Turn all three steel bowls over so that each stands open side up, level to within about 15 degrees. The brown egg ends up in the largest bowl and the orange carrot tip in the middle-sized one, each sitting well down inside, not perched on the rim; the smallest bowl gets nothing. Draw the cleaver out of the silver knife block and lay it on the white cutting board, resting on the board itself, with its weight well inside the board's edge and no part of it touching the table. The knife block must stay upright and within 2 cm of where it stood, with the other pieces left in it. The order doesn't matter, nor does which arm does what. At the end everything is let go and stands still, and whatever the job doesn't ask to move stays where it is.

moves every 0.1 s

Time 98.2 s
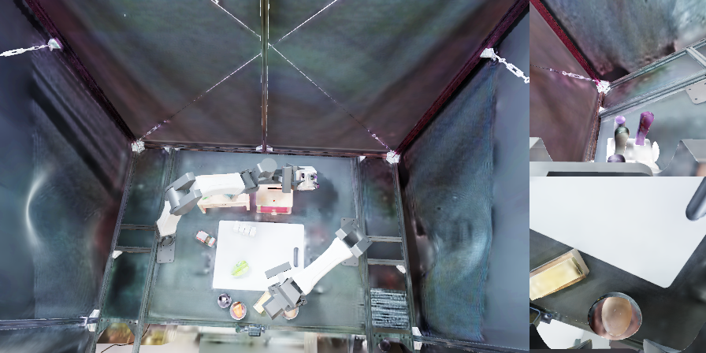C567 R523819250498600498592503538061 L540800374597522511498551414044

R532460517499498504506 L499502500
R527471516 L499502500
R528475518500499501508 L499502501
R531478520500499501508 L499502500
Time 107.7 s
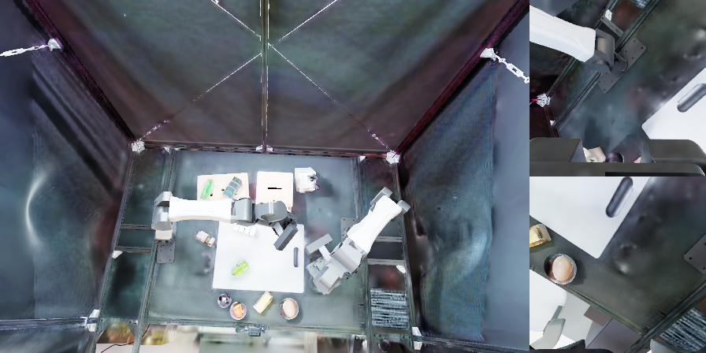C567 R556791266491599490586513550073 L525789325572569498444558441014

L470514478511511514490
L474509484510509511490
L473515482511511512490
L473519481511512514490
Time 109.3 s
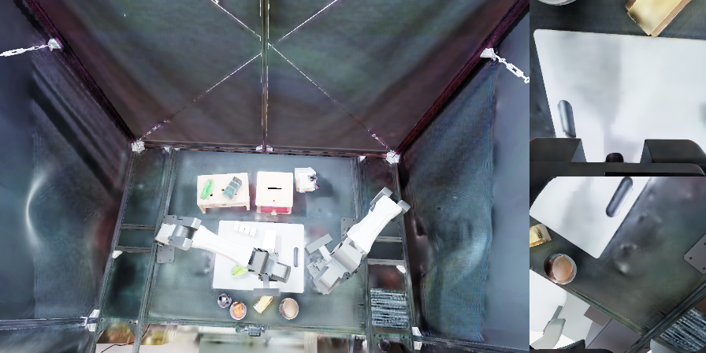C567 R556791266491599490586513550073 L508825297522597510402521504014

L490524499516515519490
L492520502514514518490
L493516504513513516490
L494513505510509511490
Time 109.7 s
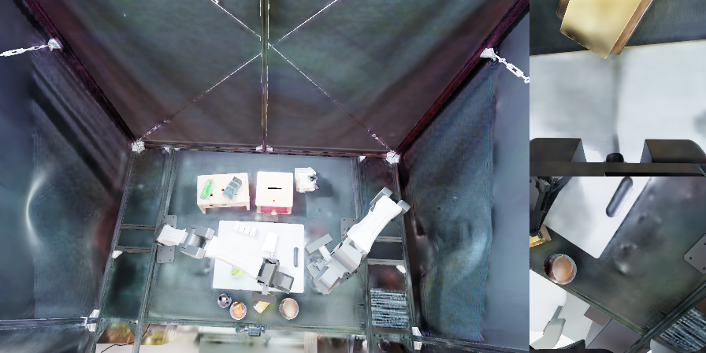C567 R556791266491599490586513550073 L507834296508598521402504518014

L495512505506506507490
L496507504504504504490
L497504504502502502490
L497503504502502502490
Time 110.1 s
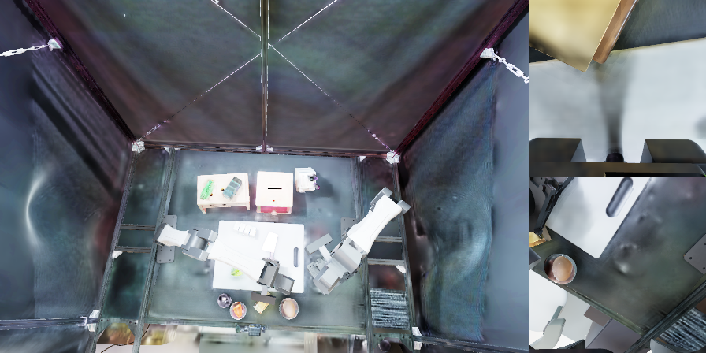C567 R556791266491599490586513550073 L506836296506597524402500521014

L497503503502502502490
L497503503501501502519
L497503503501501502519
L497503504501501502518
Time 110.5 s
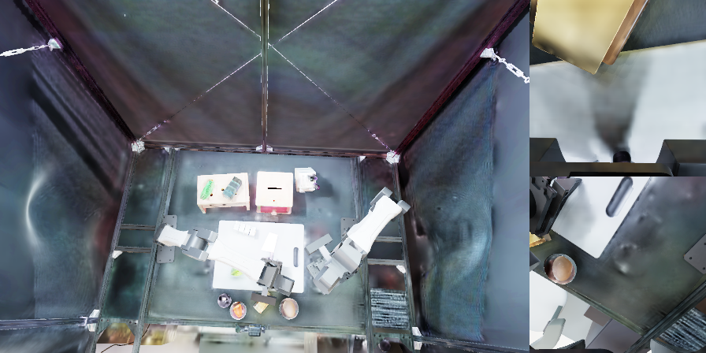C567 R556791266491599490586513550073 L508836296508597524403503522033

L493503504501500504500
L491491503501500505500
L490478500501500505500
L490461498500500504505
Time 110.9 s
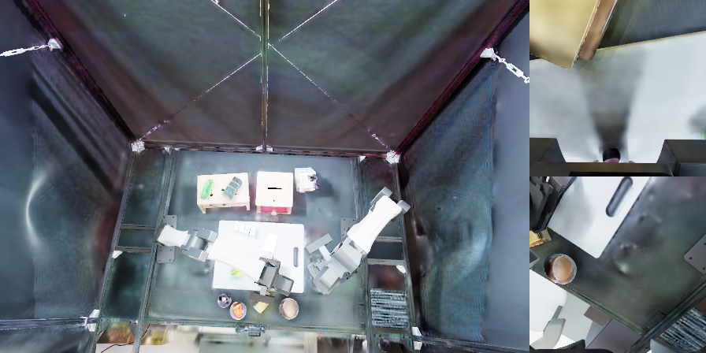C567 R556791266491599490586513550073 L505834297504596526403497523033

L495446495499500500505
L485440498498501499540
L471438502498502499536
L468444504498502499524
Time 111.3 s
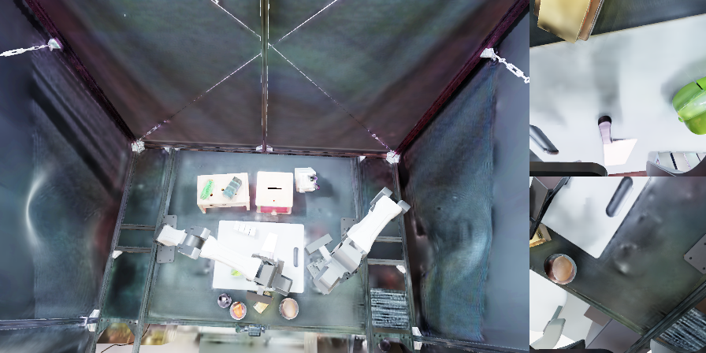C567 R556791266491599490586513550073 L501822297502596526403496524073

L472451504498501498500
L485468501498500497500
L492482500
L496489499
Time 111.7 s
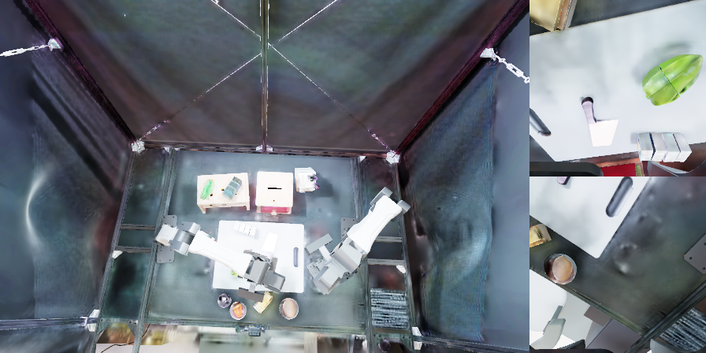C567 R556791266491599490586513550073 L496815298502596526403495524074

L498488498498500498500
L499487497498500497500
L499487497498500497500
L500487497498500496500
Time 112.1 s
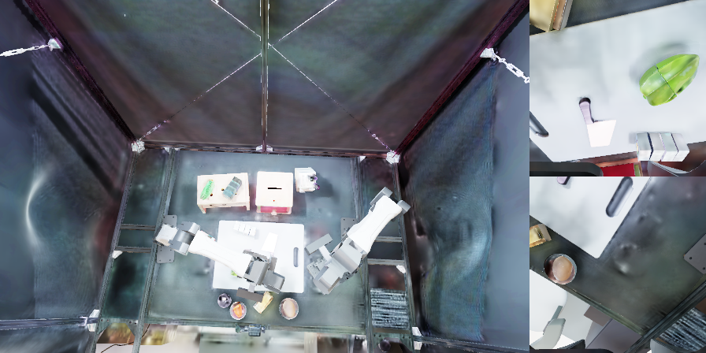C567 R556791266491599490586513550073 L495814298502596526403495525074

L501488497498500497500
L501491498498500497500
L501496499
L502499499
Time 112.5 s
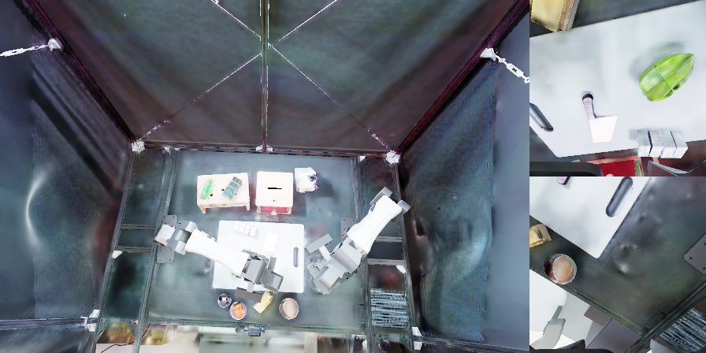C567 R556791266491599490586513550073 L495812298504597525403498525074

hold
hold
hold
hold
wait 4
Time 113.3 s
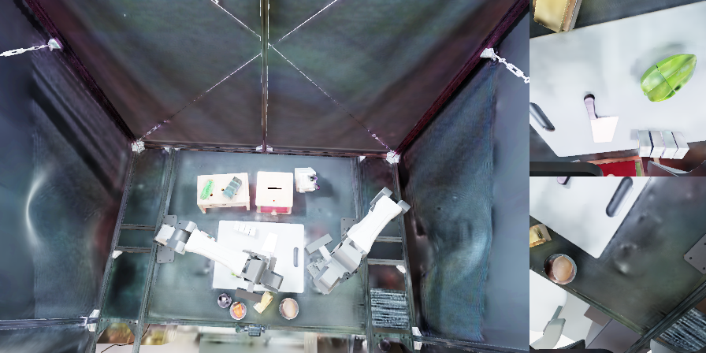C567 R556791266491599490586513550073 L496812298505597525403498525074

hold
hold
hold
hold
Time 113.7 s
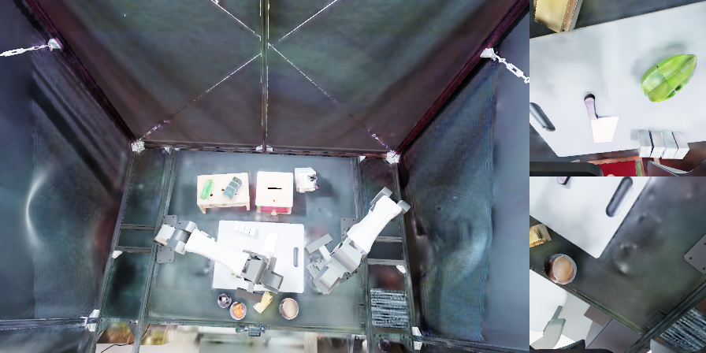C567 R556791266491599490586513550073 L496812298505597524403498525074

hold
hold
hold
hold
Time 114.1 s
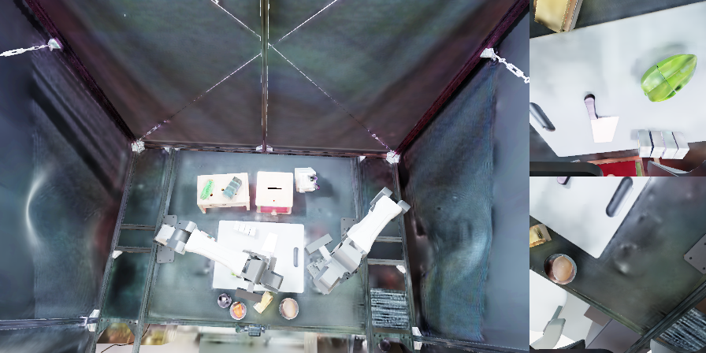C567 R556791266491599490586513550073 L496812298505597524403498525074

hold
hold
hold
hold
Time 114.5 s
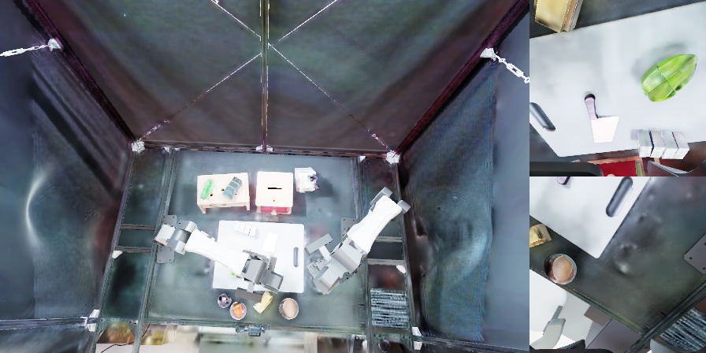C567 R556791266490599490586513550073 L496812298505597524403499525074

done
